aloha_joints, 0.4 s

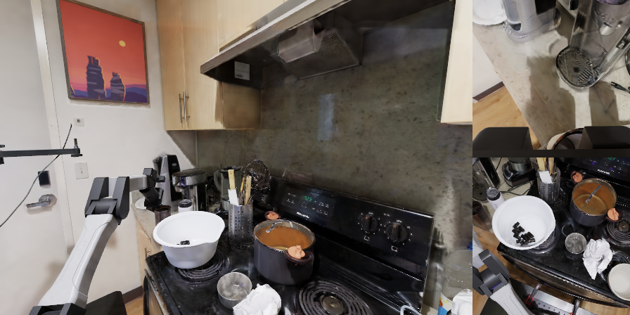R joints 49 146 136 -33 3 2, 423 479 124, 51 51 -69, 72 -70 2, 13. Camera 29 -444 530, 72 68 -14, 68 -73 -1
[0.859, 2.556, 2.371, -0.573, 0.055, 0.031, 0.18]

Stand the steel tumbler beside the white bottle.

[0.850, 2.555, 2.366, -0.534, 0.053, 0.019, 0.00]
